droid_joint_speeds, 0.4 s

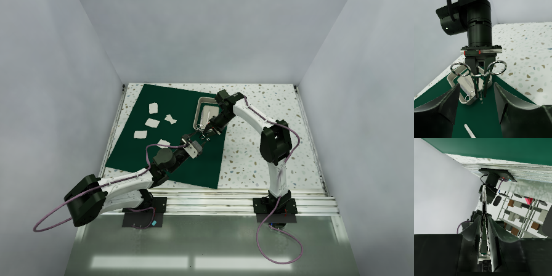R joints 31 120 105 -70 -49 68, 271 37 182, -34 68 -65, -65 -67 -36, 12. L joints -52 60 19 46 -6 24, 246 45 224, 71 -70 8, -63 -67 -39, 52. Camera -167 14 962, 49 0 -87, 1 -100 0

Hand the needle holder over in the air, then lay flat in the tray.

[-0.13, 0.19, 0.54, -0.24, 0.47, -0.31, 1.00, 0.02, -0.27, 0.30, -1.12, -0.26, -0.41, 0.37]
